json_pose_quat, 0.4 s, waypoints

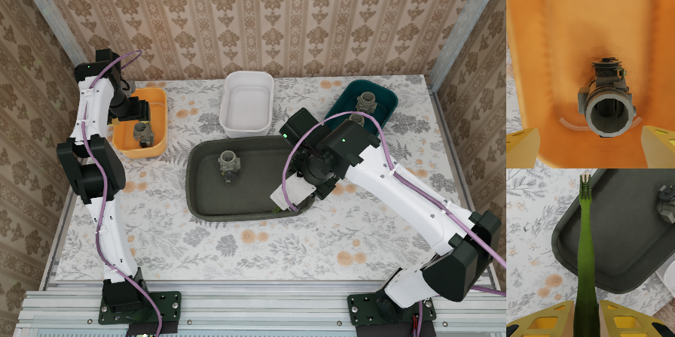R 234 -98 226, 25 16 -96, 66 70 29, 16. L 503 383 118, 21 5 -98, 11 -99 -3, 72. Camera -154 -19 956, 50 4 -86, 1 -100 -5
{"right": {"position": [0.234, -0.098, 0.226], "rotation": [0.085, 0.371, 0.917, 0.121], "gripper": 0.016}, "left": {"position": [0.503, 0.383, 0.118], "rotation": [0.019, -0.993, -0.055, -0.105], "gripper": 0.072}}

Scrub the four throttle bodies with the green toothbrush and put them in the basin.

{"right": {"gripper": 0.000}, "left": {"position": [0.496, 0.371, 0.110], "rotation": [-0.005, -0.995, -0.048, -0.084]}}
